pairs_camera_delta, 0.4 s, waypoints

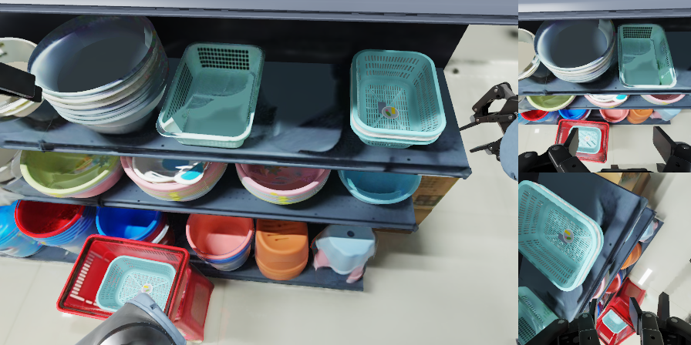R 394 -65 609, -24 18 95, 38 92 -8, 41. L -344 -108 455, 7 2 100, 100 6 -7, 87. Camera 744, -4 -52 -85

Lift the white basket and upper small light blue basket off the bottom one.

R: position x=+6 y=-18 z=+120 rotation rx=-6.4 ry=-4.0 rz=+30.2 grip=+1
